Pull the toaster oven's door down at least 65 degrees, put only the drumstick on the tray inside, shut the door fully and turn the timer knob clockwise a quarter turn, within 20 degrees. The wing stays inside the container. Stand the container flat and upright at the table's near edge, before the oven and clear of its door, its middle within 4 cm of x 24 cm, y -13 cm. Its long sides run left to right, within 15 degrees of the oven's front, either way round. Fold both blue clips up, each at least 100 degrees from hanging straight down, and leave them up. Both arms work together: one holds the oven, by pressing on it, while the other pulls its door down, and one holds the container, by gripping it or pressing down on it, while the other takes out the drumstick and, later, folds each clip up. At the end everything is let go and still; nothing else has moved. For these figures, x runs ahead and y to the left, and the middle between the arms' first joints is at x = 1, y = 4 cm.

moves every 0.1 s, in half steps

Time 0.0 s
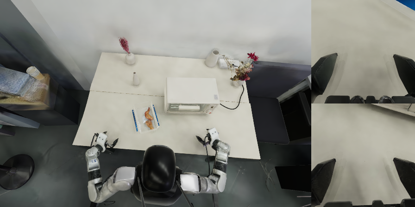C565 R577738308455559567586508551081e576705238 L436737304542555573588496452082e433707230

R492482509513496480473 L525484513498512504493
R481466520529494458473 L551470524495524507493
R467442532545490435484 L582454537491538511500
R461428540555488423500 L600448541490544513500
R460420542560486417500 L609454540487550514500
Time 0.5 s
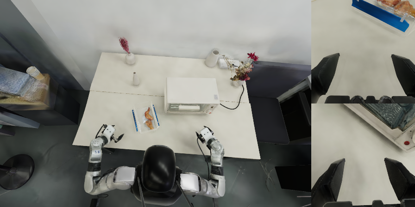C565 R572729313474555580577462551055e575705234 L450728312552561560574502433076e428703241

R457420540559486414500 L613462535485552515500
R455422539559486414500 L610476532481550514500
R456424538559486412500 L606488526480550515500
R458428536556486415500 L594502519478546517500
R457430534554486419500 L584510517480542517500
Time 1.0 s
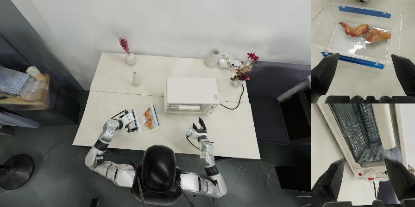C565 R564712322492526596529408528055e576704235 L475719321564570531541503409076e428695266

R465444526544490434500 L565520511481534518500
R474458519533494449500 L554518512485528515500
R487478510519498471500 L525514507491514511500
R494490504508498486500 L507508505496504505500
L497502503
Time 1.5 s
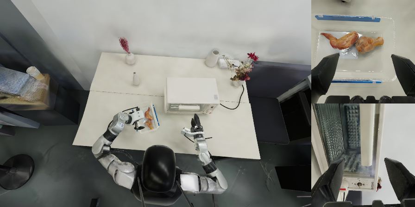C565 R559706325492511599501401511055e577703238 L484722322562577515526498403076e435693278

L499494508
L499492508
L501492507
L502492505
L500492504
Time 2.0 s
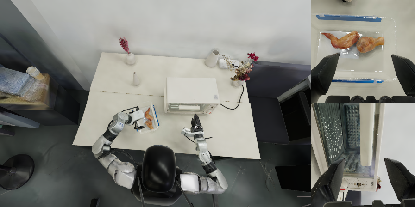C565 R559706325492511599500401511055e577703238 L484722322562577515526498403076e435693278

L501494503
L501496503
hold
hold
hold
L520524504
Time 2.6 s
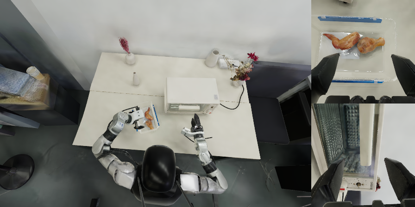C565 R559705325492511599500401511055e577703238 L484721322563576516526498403076e435694278

L541546511
L551560509
L545558506
L531538483502502505500
L518522462500504504500
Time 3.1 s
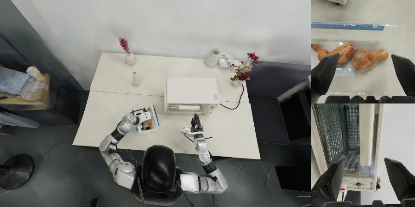C565 R559705325492511599500401511055e577703238 L494731322563576516526499403076e441700280

L515510435501510503500
L518502418500514500500
L522498409500516500500
L524498408498516499500
L523500405498514499500
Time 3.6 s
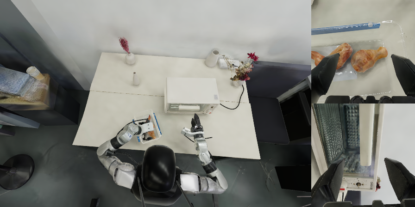C565 R559705325492511599500401511055e577703238 L497731306563577511517500402075e438703275

L521500405497514501500
L521500411497514501500
L518502418497514501500
L510506446497510501500
L505506467497506501500
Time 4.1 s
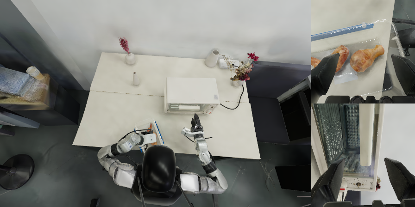C565 R559705325492511599500401511055e577703238 L501730292564577507510501400075e438706272

L500506485
L500508485
L502508486
L501508487
L502506490
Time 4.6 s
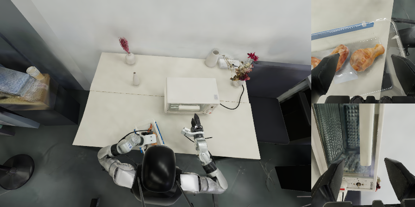C565 R559705325492511599500401511055e577703238 L501731291564577507510501400075e438707271

L501504492
L500502496
hold
hold
hold
hold
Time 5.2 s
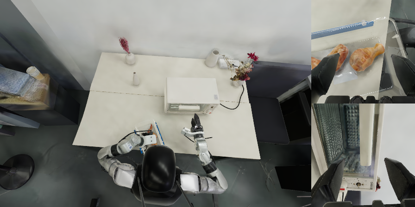C565 R559705325492511599500401511055e577703238 L501731290564577506509500400075e438707271

L500468504500500500467
L499436506500500500467
L495424517502494496480
L490436524500488496500
L478432556502470486500
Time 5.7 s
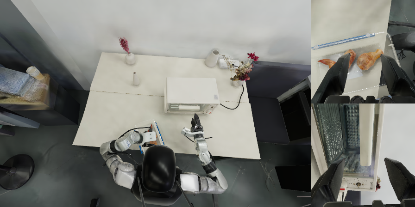C565 R559705325492511599500401511055e577703238 L500719294565575509512502401043e441702278

L473420584503456477500
L475410609506446470500
L479404619510444467500
L505412624508448471500
L531422624507454475500
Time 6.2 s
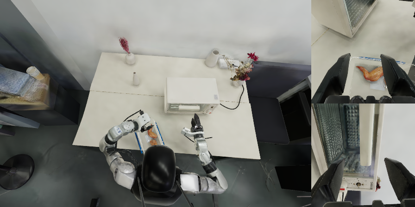C565 R559705325492511599500401511055e577703238 L499700318570559540548503412043e443695284

L567444613503464484500
L584466608499470491500
L595476604502474496500e581452545
L598476607503474497500e581442535
R500500520 L593482597503478497500
